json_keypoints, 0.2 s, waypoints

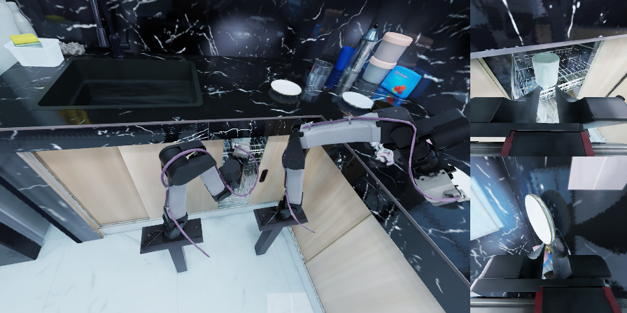R -114 -525 48, -29 -77 -56, 21 52 -83, 14. L 249 -79 -187, 91 -38 16, -39 -92 -1, 33. Camera -331 150 416, 65 -24 -72, -22 -97 11
{"right": {"points": [-79.2, -432.2, 115.7, -118.0, -533.8, 62.2, -110.7, -515.8, 33.8]}, "left": {"points": [139.6, -32.7, -206.0, 238.4, -103.3, -187.0, 259.1, -54.1, -186.3]}}

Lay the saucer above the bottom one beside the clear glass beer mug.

{"right": {"points": [-77.6, -431.9, 115.3, -117.7, -533.3, 62.2, -110.1, -514.9, 33.1]}, "left": {"points": [139.5, -32.9, -205.9, 238.4, -103.6, -186.9, 259.2, -53.7, -186.3]}}
